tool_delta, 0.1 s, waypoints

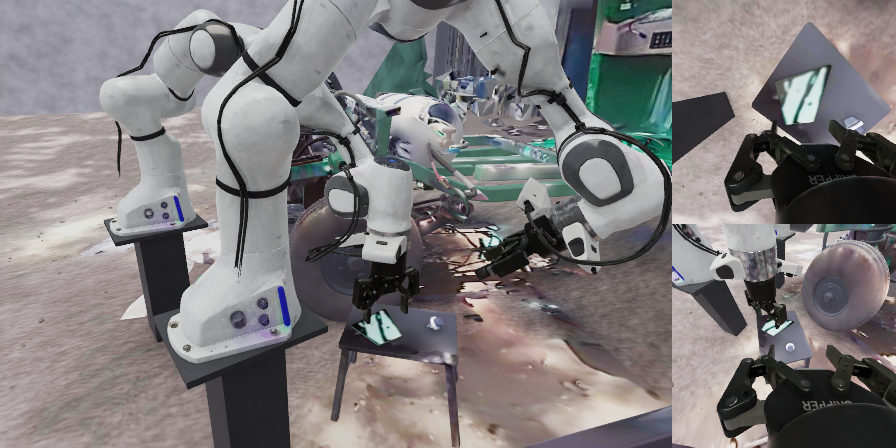R 297 383 766, -68 63 37, 47 0 88, 88. L 107 510 772, 0 100 0, 91 0 41, 88. Camera 761, 0 35 93, 100 0 0

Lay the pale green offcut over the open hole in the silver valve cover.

R500500500499500500501 L499502531500501500501
